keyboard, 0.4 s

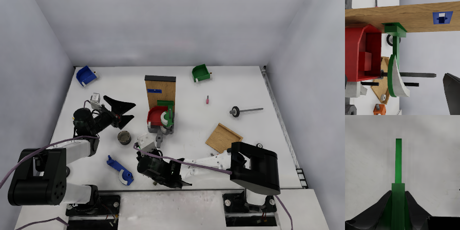R -103 790 287, -50 51 70, 81 0 59, 11. L -167 692 447, 64 14 76, 22 -98 0, 92. Camera 852, 1 85 53, 100 -1 0

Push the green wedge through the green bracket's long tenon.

R> a3 f2 w1 x11
